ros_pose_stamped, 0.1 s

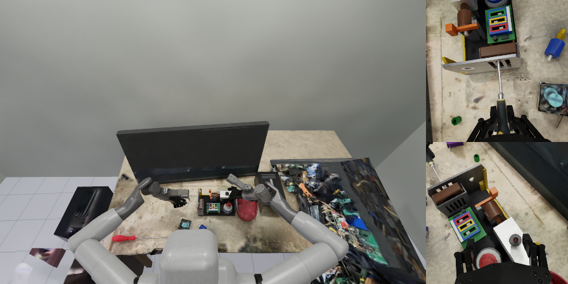R 462 -137 146, 36 63 -69, 88 -48 2, 72. L 435 112 108, 13 -55 -83, -98 3 -17, 15. Camera -82 -40 1149, 70 -2 -72, -2 -100 1
right_pose: {position: {x: 0.4621, y: -0.1375, z: 0.1457}, orientation: {x: -0.788, y: -0.473, z: -0.343, w: 0.194}}
right_gripper: {position: 0.0722}
left_pose: {position: {x: 0.4355, y: 0.1118, z: 0.1084}, orientation: {x: 0.645, y: -0.704, z: 0.257, w: 0.146}}
left_gripper: {position: 0.0150}

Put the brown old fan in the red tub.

right_pose: {position: {x: 0.4568, y: -0.1089, z: 0.1433}, orientation: {x: -0.763, y: -0.513, z: -0.333, w: 0.211}}
right_gripper: {position: 0.0724}
left_pose: {position: {x: 0.4353, y: 0.1118, z: 0.1085}, orientation: {x: 0.645, y: -0.705, z: 0.257, w: 0.145}}
left_gripper: {position: 0.0000}
